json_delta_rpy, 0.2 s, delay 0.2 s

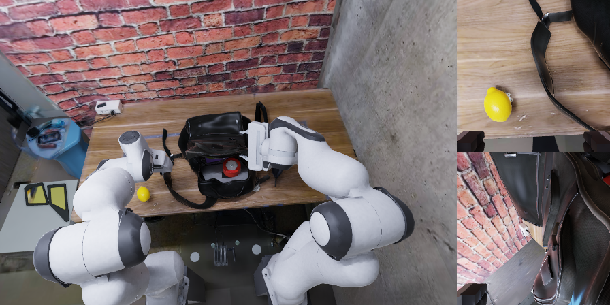R 470 -122 304, 47 81 -35, -66 7 -74, 78. L 421 281 216, 0 1 -100, -7 -100 -1, 77. Camera -106 -31 1222, 51 -3 -86, -10 -100 -2

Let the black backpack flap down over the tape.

{"right": {"position": {"x": -13.7, "y": 0.5, "z": -24.8}, "rotation": {"roll": -1.6, "pitch": -3.2, "yaw": -2.2}}, "left": {"position": {"x": 0.1, "y": 0.3, "z": 0.0}, "rotation": {"roll": 0.0, "pitch": 0.0, "yaw": 0.1}, "grip": 1.00}}
